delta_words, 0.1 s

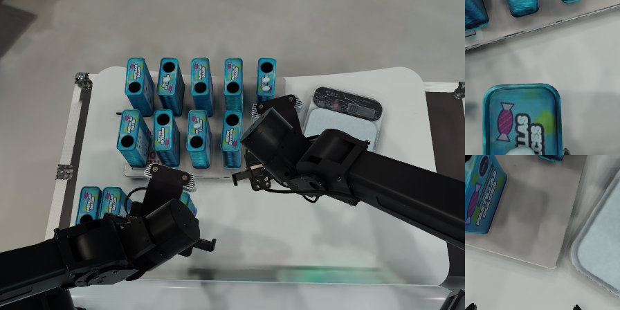R 52 709 262, -11 89 44, 97 0 24, 51. L -125 727 168, 14 87 47, 96 -1 -28, 35. Camera 872, -4 93 36, 100 4 0

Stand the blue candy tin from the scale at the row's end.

R left 58 down 5 away 25 tipaway 1 cw 11 close 1 L left 52 down 1 near 23 tipaway 1 ccw 13 tipleft 1 close 12
